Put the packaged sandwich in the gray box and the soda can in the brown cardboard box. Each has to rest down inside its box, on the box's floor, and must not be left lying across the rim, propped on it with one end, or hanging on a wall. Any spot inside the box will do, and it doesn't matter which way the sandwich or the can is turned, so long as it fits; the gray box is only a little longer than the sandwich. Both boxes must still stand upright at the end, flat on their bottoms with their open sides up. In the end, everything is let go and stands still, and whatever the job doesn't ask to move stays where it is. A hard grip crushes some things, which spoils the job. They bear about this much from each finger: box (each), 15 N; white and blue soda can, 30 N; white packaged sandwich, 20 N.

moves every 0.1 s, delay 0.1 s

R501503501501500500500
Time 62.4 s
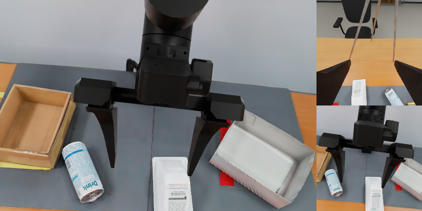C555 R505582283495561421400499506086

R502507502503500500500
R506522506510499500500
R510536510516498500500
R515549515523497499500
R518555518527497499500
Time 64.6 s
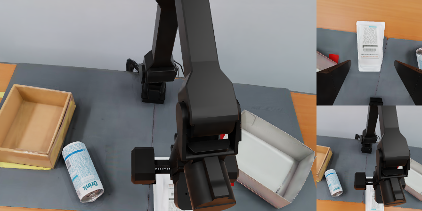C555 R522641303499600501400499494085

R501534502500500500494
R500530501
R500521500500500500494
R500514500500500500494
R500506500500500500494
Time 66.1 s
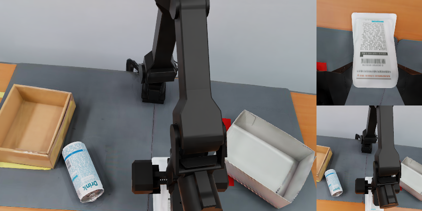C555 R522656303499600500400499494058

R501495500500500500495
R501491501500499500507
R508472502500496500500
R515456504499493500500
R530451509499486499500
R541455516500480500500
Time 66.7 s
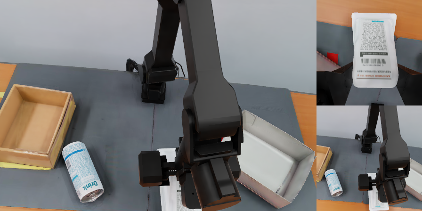C555 R527644305499600501401499487057

R550471518499476500500
R552486519499475500500
R552497520500475500500
R553498519500474500500
R552499519500475499500
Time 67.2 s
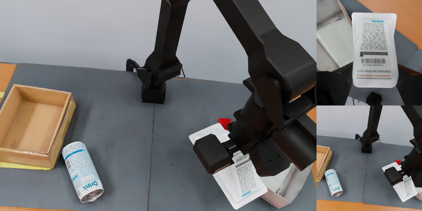C555 R551634315499600500415499448057

R552499519499475499500
R544499517499479500500
R537499514500482500500
R523499508500489500500
R512499504500494500500
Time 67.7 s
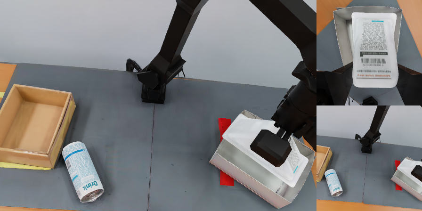C555 R573634325499600500440500420057

R504499500
hold
hold
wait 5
R501500499499500498500
R500501498498500497500
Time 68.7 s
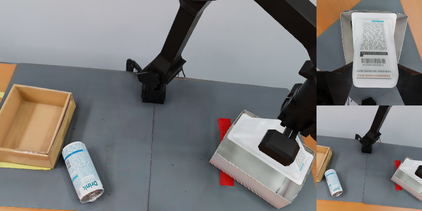C555 R575634325499600500442500419057

R500507499496500495500
R499512500494500493500
R498516501494500493500
R497517502495500494500
R497518503497500496500
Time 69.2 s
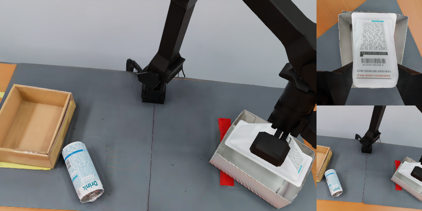C555 R574639325509599493442499419057

R496519503498500497500
R498519502500499500500
R499518500502500502500
R501516499503500504500
R501516499504500505500
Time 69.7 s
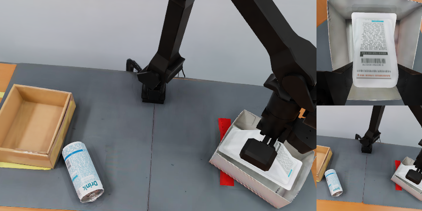C555 R573648326510599492442499419057

R502514498504500506500
R502512499504500506500
R501508499504500505500
R501506499503500503500
R501503499501500501524
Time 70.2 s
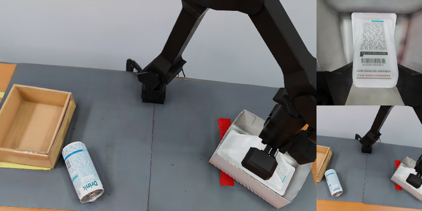C555 R574654325501600499442500418057

R500501500500500500524
R500500500500500500513
hold
hold
hold
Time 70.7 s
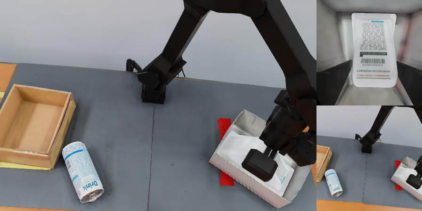C555 R574655325500600500442500418081

R500495500
R500490500
R500473500
R499459500
R489461499500501500500
R479471497500503500500
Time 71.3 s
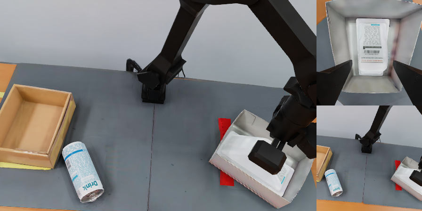C555 R573643325500600500442500419081

R458486495500505500505
R443495494500507500505
R433501494500508500500
R430501493499508500500
R428501492499509500500
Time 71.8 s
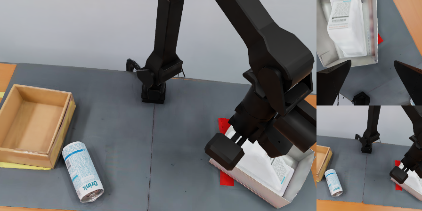C555 R548638322500600500433500426085

R428500493500509500500
R428500493500509500500
R428500493500508501500
R428500492500508501500
R428499492500509501500
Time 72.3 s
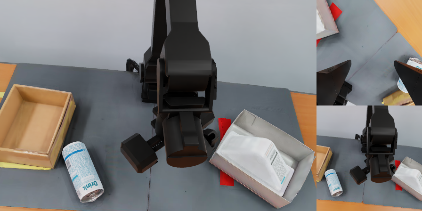C555 R512638317500600500422500437085

R428499493500509500500
R429500493500509500500
R439506493500507500500
R448511494500506501500
R468515496500504500500
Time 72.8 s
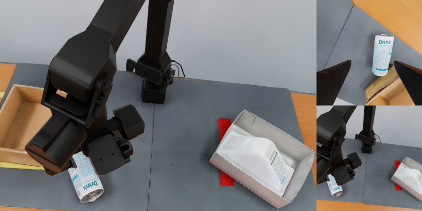C555 R478639313500600501414500449085

R484515498
R496509499
R498503500
hold
hold
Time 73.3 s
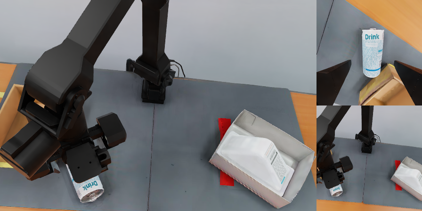C555 R472644312499600501412500452085

hold
R500506499
R500512499
R500520500500500500495
R500525500500500500495
R500525501500500500492
R500523500500500500492
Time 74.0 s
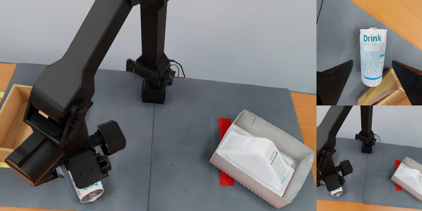C555 R471652312499600501413500452078

R500516500500500500492
R500510500500500500495
R500505501500500500492
R500502500500500500492
R500501500500500500492
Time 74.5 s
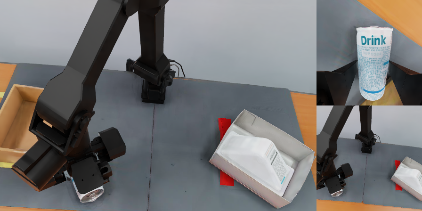C555 R471658312499600500413499451059

R500501500500500500492
R500500501500500500493
R500500501500500500495
R500500500500500500495
R501501500500500500495
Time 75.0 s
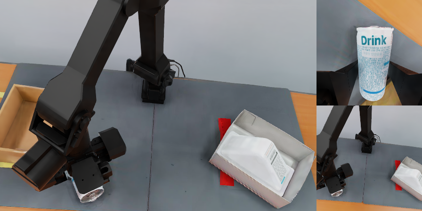C555 R471658312499600500413499451050

R500500500500500500495
R500496501500500500495
R500491500500500500506
R499472500
R499457500
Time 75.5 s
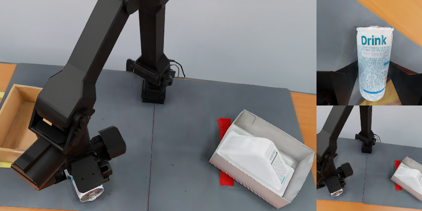C555 R471655312499600500413499451050

R492452507500504500500
R486456514500509500500
R469473526500517500500
R458487536500523500500
R450497544500527500500
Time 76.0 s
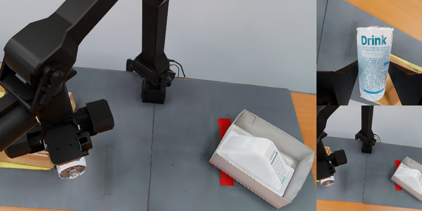C555 R463637320500600501406500466050

R449498544500527500500
R455499539500524500500
R462499533500521500500
R477500519500513500500
R489500510500506500500
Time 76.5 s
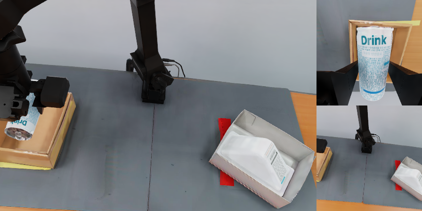C555 R441637338500600501400500506050

R497499502
R498499501
hold
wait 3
R500503499
R500508500
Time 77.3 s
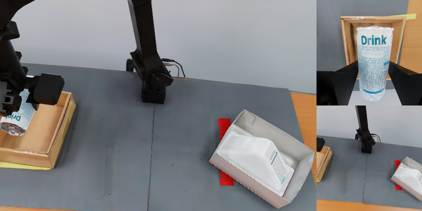C555 R439637340500600501400500510050

R501519500501500500500
R500528500
R500533500
R500532500
R500527501
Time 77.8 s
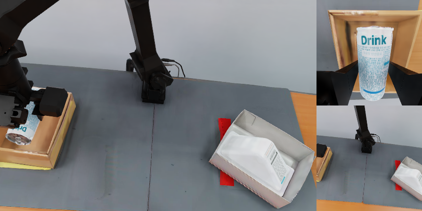C555 R439648339501600501400500509050

R500522501
R500514500
R501510500
R500505500500500500520
R500503501500500500520
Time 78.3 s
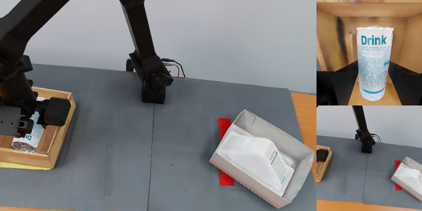C555 R439656339500600501400500509054

R500501500500500500512
hold
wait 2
R500497501
R500495500
R500484500
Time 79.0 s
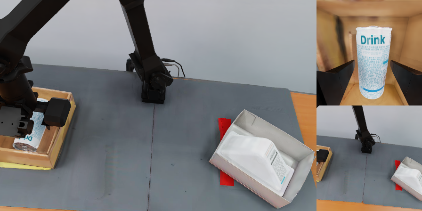C555 R439656339500600501400500510070

R500473500
R500463500
R501460500
R500462500
R500467500
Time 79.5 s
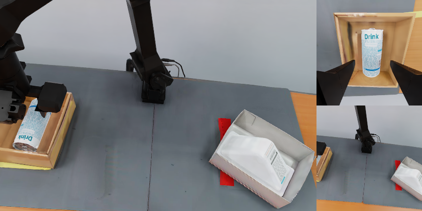C555 R439641339500600501400500510070

R501479500
R500489500
R500496500
hold
hold
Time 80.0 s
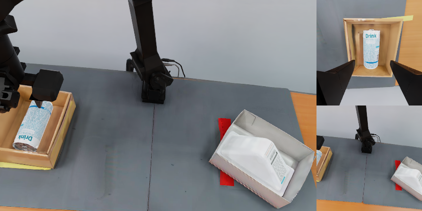C555 R439633339500600501400500510070

hold
hold
hold
hold
hold
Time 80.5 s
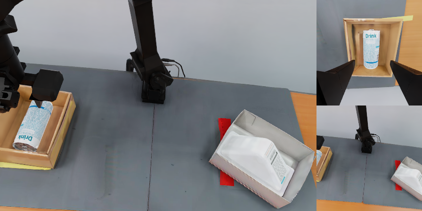C555 R439633339500600501400500510070

hold
hold
hold
hold
hold
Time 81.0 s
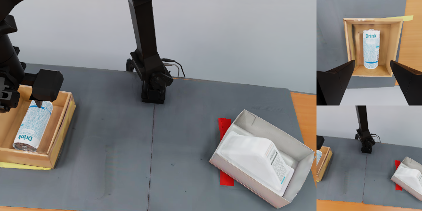C555 R439633339500600501400500510070

hold
hold
hold
hold
hold
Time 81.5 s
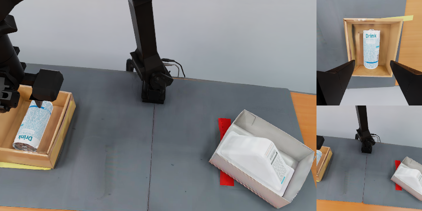C555 R439633339500600501400500510070

done
